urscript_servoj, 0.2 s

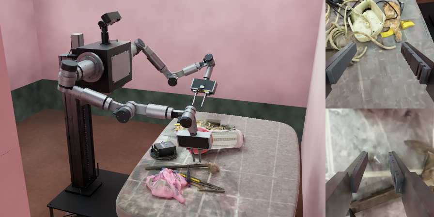R joints 164 -93 -86 -14 14 85 -90, 578 -170 25, 5 31 -95, 100 1 6, 25. L joints -129 -75 78 -73 -53 125 92, 433 387 118, -12 -67 -74, -99 17 0, 54. Camera 940 -1679 862, -32 88 -34, 94 34 0
servoj([2.8637, -1.6283, -1.5062, -0.2524, 0.2404, 1.4788, -1.5777]) # right
rq_move(185) # right
servoj([-2.2523, -1.3023, 1.3662, -1.2712, -0.9180, 2.1847, 1.6010]) # left
rq_move(104) # left

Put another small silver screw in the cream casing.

servoj([2.8813, -1.6309, -1.5071, -0.1893, 0.2393, 1.4416, -1.5779]) # right
rq_move(188) # right
servoj([-2.2492, -1.3086, 1.3681, -1.2787, -0.9154, 2.1863, 1.5934]) # left
rq_move(103) # left
